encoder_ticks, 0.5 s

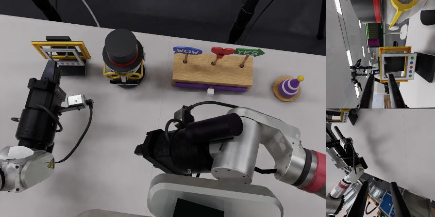R joints -46 -42 59 -119 -57 57 0, 196 50 204, -10 63 -77, -35 -74 -57, 45. L joints -25 42 -62 -59 -100 65 18, 393 326 148, 100 -6 0, 0 1 -100, 28. Camera 129 11 934, 24 3 -97, 13 -99 0
1527,1570,2718,697,1398,2694,2049,45,1764,2526,1345,1378,909,2783,2249,28

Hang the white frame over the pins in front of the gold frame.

1554,1559,2726,596,1459,2740,2126,84,1847,2601,1344,1209,929,2814,2327,82
